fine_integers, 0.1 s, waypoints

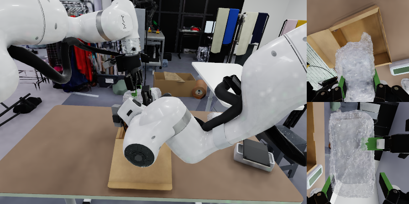R 503 3 259, 99 -6 -14, 14 19 97, 88. L 551 59 259, -14 -18 -97, 96 -28 -9, 51. Camera -104 6 588, 87 -2 -48, 0 -100 5
50319,316,25873,11814,13660,9629,8760,55107,5936,25917,24398,18522,-3508,5119

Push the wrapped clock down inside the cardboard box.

47572,-406,26073,11850,13563,9549,8760,55348,5886,25181,24352,18678,-3556,1073
